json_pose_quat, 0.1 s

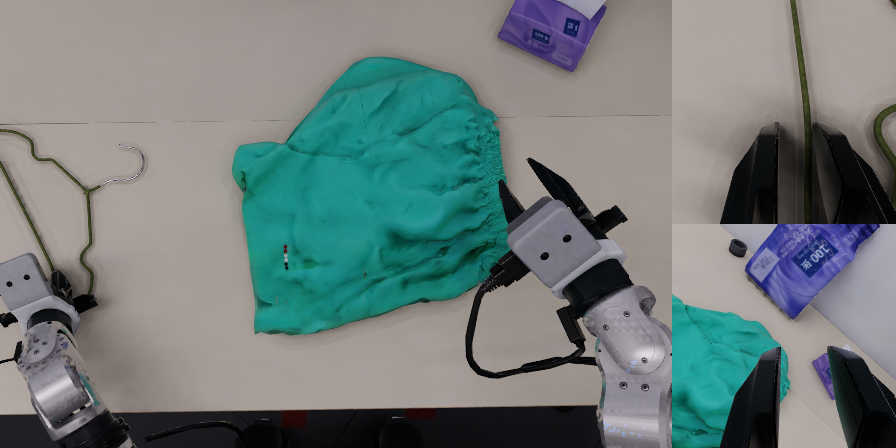R 378 -117 310, 83 48 -28, 56 -66 50, 27. L 281 413 10, 65 45 -62, 56 -83 -2, 19. Camera 142 15 856, 30 4 -95, 14 -99 0
{"right": {"position": [0.378, -0.117, 0.310], "rotation": [0.006, 0.687, 0.412, 0.599], "gripper": 0.027}, "left": {"position": [0.281, 0.413, 0.010], "rotation": [0.136, -0.860, -0.261, -0.416], "gripper": 0.019}}

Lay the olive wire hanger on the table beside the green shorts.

{"right": {"position": [0.378, -0.116, 0.310], "rotation": [0.006, 0.688, 0.412, 0.598], "gripper": 0.028}, "left": {"position": [0.284, 0.409, 0.017], "rotation": [0.124, -0.862, -0.256, -0.420], "gripper": 0.020}}
